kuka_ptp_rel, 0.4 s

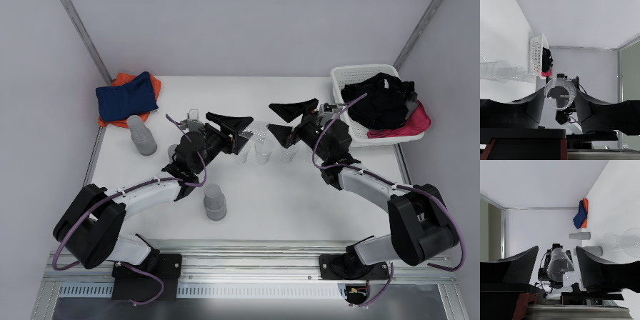R joints 23 83 41 41 -16 90, 366 -64 272, 78 63 -4, -4 -2 -100, 88. L joints -37 80 38 40 -1 -89, 333 14 265, 81 -59 -5, 4 -3 100, 56. Camera -150 36 951, 48 0 -88, 1 -100 0

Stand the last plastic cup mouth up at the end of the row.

R: PTP_REL {A1 5.22, A2 -0.06, A3 0.00, A4 -0.10, A5 0.27, A6 -0.08}
R: GRIP(79.8)
L: PTP_REL {A1 -0.30, A2 -0.02, A3 0.11, A4 -0.19, A5 0.08, A6 0.28}
L: GRIP(54.0)
